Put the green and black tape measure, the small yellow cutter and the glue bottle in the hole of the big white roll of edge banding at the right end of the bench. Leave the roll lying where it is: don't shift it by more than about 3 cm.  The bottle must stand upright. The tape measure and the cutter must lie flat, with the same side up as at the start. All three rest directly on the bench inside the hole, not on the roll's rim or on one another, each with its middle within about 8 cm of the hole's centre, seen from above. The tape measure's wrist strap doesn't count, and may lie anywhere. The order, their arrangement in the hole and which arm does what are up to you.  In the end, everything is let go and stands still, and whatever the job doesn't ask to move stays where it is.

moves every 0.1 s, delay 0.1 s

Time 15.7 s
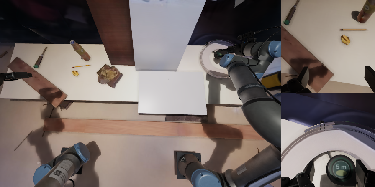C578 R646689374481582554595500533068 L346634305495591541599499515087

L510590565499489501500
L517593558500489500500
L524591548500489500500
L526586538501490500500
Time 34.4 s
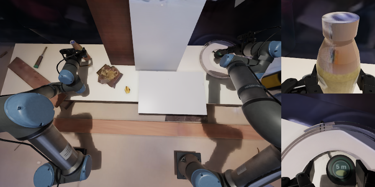C578 R646689374481582554595500533068 L381681376492543590600500509057

L514445492
L513461493
L506481497
hold
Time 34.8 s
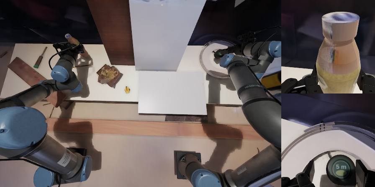C578 R646689374481582554595500533068 L385666374492543590600500509057

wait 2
L499500494
L498505477
L496510454
L496514433500502500490
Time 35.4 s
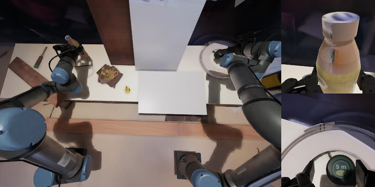C578 R646689374481582554595500533068 L385667369492543590600500509057

L497513419
L500511414500503500490
L503507417
L504504431
